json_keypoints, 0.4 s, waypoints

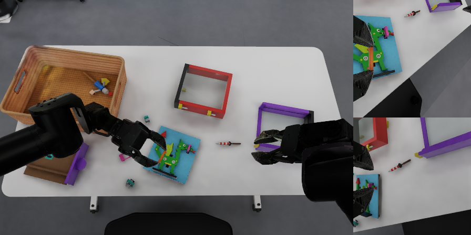R 356 -243 158, 16 45 -88, -94 33 1, 31. L 342 34 96, -20 -61 -77, -86 48 -16, 42. Camera 146 -6 872, 39 -1 -92, 2 -100 2
{"right": {"points": [336.8, -297.9, 263.7, 379.7, -251.9, 158.3, 331.3, -234.7, 158.6]}, "left": {"points": [365.8, 107.3, 188.6, 315.4, 49.0, 91.5, 368.7, 19.4, 101.3]}}

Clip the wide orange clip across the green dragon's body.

{"right": {"points": [336.2, -297.6, 263.9, 379.4, -251.7, 158.7, 331.5, -234.9, 158.5]}, "left": {"points": [373.7, 100.2, 163.5, 337.6, 27.3, 74.7, 355.9, 19.4, 76.0]}}
